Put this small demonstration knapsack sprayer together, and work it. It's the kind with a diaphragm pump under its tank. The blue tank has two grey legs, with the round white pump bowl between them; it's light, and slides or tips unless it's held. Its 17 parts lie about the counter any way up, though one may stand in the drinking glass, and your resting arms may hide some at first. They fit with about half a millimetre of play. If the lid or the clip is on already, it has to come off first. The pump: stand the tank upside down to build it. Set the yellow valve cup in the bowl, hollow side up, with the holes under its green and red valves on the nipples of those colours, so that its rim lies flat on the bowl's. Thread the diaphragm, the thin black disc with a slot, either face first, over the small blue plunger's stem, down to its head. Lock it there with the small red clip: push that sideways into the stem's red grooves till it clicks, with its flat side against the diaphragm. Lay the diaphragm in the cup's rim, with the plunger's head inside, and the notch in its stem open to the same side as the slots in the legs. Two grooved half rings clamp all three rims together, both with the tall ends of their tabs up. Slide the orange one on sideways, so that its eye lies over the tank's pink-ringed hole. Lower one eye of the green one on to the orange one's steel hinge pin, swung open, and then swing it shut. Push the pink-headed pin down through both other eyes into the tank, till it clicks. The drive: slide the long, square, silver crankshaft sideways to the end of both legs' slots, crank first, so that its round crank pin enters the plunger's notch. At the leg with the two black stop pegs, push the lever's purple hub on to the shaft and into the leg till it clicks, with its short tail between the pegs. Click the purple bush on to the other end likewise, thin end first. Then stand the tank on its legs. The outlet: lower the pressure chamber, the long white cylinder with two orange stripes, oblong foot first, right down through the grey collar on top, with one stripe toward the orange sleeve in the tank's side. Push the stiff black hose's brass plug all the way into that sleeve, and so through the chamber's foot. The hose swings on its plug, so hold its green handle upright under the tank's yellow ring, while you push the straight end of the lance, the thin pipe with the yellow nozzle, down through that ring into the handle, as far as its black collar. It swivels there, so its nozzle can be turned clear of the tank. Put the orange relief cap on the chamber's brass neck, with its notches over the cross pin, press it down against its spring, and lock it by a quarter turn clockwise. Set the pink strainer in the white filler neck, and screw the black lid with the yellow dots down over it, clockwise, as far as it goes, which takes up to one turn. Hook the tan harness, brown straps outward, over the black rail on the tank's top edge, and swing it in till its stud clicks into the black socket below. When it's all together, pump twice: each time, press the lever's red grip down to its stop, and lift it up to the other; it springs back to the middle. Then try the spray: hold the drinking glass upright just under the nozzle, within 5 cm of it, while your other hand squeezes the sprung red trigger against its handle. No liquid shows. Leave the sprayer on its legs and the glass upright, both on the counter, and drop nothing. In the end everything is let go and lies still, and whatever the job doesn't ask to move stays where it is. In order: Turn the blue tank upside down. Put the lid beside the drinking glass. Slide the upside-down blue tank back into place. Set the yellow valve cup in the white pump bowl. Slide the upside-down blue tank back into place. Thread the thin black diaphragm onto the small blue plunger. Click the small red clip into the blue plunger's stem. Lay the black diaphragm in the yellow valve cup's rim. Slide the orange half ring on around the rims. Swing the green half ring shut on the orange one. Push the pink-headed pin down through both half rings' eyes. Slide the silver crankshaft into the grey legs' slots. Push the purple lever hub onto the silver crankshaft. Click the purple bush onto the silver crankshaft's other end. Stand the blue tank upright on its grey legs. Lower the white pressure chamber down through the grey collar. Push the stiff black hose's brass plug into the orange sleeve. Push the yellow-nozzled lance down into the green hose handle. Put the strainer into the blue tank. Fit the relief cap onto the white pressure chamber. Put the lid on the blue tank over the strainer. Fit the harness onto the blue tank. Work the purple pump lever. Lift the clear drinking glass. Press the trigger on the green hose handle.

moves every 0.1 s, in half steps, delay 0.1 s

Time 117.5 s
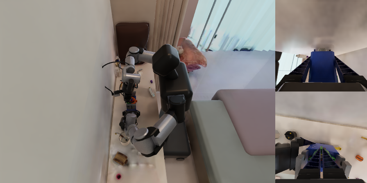C553 R478754413475597497484499599008e494685478 L490775404498571571400500497076e515684307

R506500509502518500493
R505500507500514500493
R505500505500512500493
R505500505500510500493
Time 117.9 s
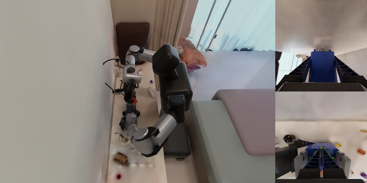C553 R479754414475597500496499600008e494682477 L490775404498571571400500497076e515684307

R505500505502508500493e502482498
R504500503502506500493e502478498
hold
hold
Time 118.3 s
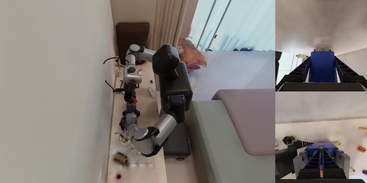C553 R479754415475597502500498600008e494680477 L490775404498571571400500497076e515684307

hold
hold
R502502500500502500514
R502502500500502500512
R500500500500500500509
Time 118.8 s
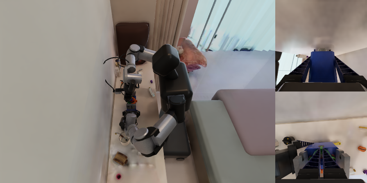C553 R479754415475597502501498600018e494680477 L490775404498571571400500497076e515684307

hold
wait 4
R506474499
R512450500
R522430525494498491500
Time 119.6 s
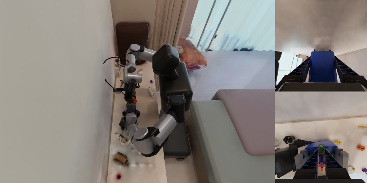C553 R481749415475597502501499600018e496678480 L490775404498571571400500497076e515684307

R531424549490500480500
R530438577487504473509
R533458594483502470509e547492615
R526496607483508474510e562508624
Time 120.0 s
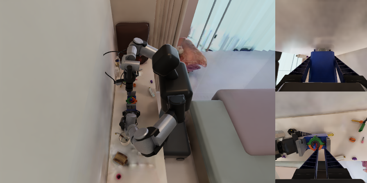C553 R488737429494600492501508600026e502675495 L490775404498571571400500497076e515684307

R518524605484510479506
R520544610484512479508
R517550611483514481505
R517554613489512482508
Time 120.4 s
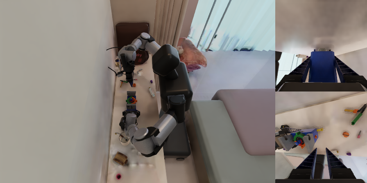C553 R491743451507598479510520597035e517678517 L490775404498571571400500497076e515684307

R515554611495508485506
R511558612505502493508
R511562612513498496505e543514529
R510562608518494499508e535516521
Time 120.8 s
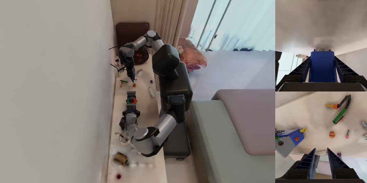C553 R493755474513597481512517598045e530679527 L490775404498571571400500497076e515684307

R509562610522492502506
R511562610524490505508
R513564611522490502506
R510538563512494500500
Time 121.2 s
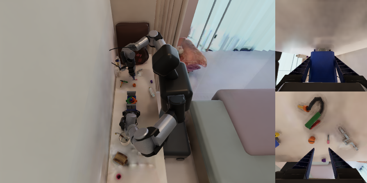C553 R494767497510599498504502600055e535681530 L490775404498571571400500497076e515684307

R506512520
hold
hold
hold
